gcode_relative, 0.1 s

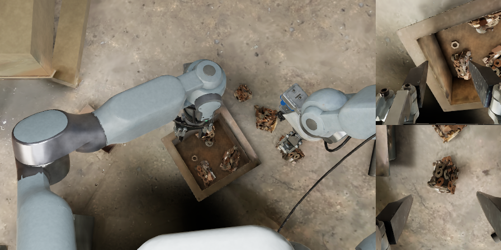R 323 -278 167, 0 0 -100, 55 -83 1, 75. L 359 -12 136, -20 11 -97, 8 -99 -13, 46. Camera 107 20 1450, 21 -2 -98, -10 -99 0

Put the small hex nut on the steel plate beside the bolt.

T1 G91 G1 X0.0 Y-0.5 Z-0.1 A0.0 B0.0 C0.0 S75.5
T2 G91 G1 X-1.6 Y-5.0 Z-3.7 A-0.3 B0.1 C-1.1 S53.3
